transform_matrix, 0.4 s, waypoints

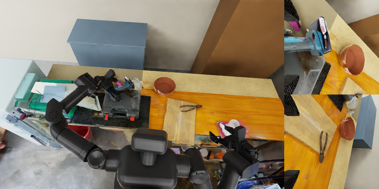R 263 -438 233, 74 32 -59, 39 -92 -1, 105. L 571 225 180, 38 -60 -71, -87 -50 -4, 105. Camera -128 35 1239, 52 2 -85, 7 -100 2
right matrix: 0.547 0.393 0.739 0.263 0.228 -0.920 0.320 -0.438 0.805 -0.007 -0.593 0.233; gripper: 0.105
left matrix: 0.330 -0.865 0.377 0.571 -0.625 -0.500 -0.599 0.225 0.707 -0.038 -0.706 0.180; gripper: 0.105

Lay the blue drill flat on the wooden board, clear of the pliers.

left matrix: 0.329 -0.862 0.385 0.578 -0.621 -0.504 -0.599 0.216 0.711 -0.042 -0.702 0.128
